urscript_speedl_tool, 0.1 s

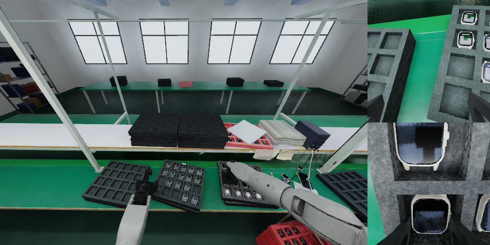R 328 881 498, 1 100 5, 99 0 -14, 42. L -235 764 437, -10 64 76, 99 16 0, 89. Base. Camera 955, 0 55 84, 100 0 0

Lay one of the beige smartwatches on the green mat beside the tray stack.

speedl(in_tool([0.019, -0.003, -0.016, 0.01, 0.03, 0.01]), a=5) # right
rq_move(134) # right
speedl(in_tool([0.000, 0.000, 0.000, 0.00, 0.00, 0.00]), a=5) # left
rq_move(3) # left
set_base([0.000, 0.000, 0.00])
